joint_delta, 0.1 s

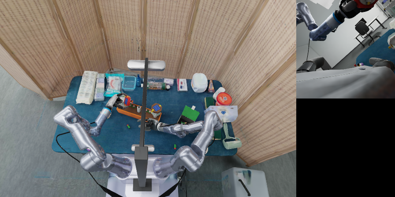R joints 55 -76 19 -117 -12 28 27, 303 32 178, -3 98 19, 70 15 -70, 87, tips -17 78 138, -22 154 133, -28 82 85, -45 82 78, -63 85 72. L joints -60 -61 8 -118 45 76 -31, 433 125 261, 15 -96 -23, 99 15 4, 73, tips -2 79 136, 12 145 149, 16 84 79, 34 89 74, 51 88 66. Camera -188 -7 1331, 52 -1 -85, 2 -100 3

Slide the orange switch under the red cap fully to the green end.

R483493491512498494503507t500500500i500500500m500500500l500500500 L541459514513566512473454t500500500i500500500
